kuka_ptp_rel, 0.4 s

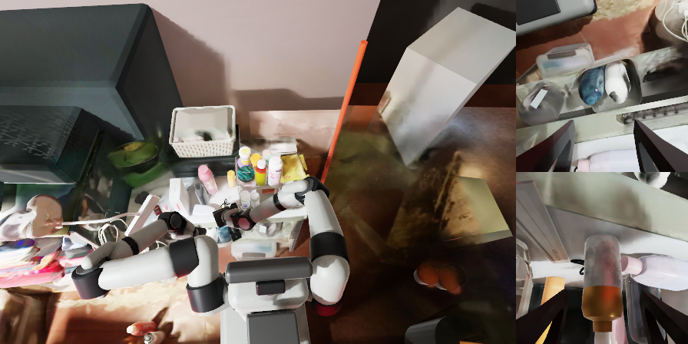R joints -74 -2 -113 -90 -61 16 -48, 378 143 62, 58 22 -79, -36 93 -1, 60. L joints -32 94 -58 -136 -82 -47 -32, 250 259 88, 7 -2 -100, 23 97 0, 47. Camera -126 28 1225, 51 -3 -86, -8 -100 -1

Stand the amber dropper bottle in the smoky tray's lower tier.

R: PTP_REL {A1 1.11, A2 -0.93, A3 0.40, A4 2.68, A5 -0.04, A6 -1.13, A7 0.87}
R: GRIP(60.3)
L: GRIP(48.2)
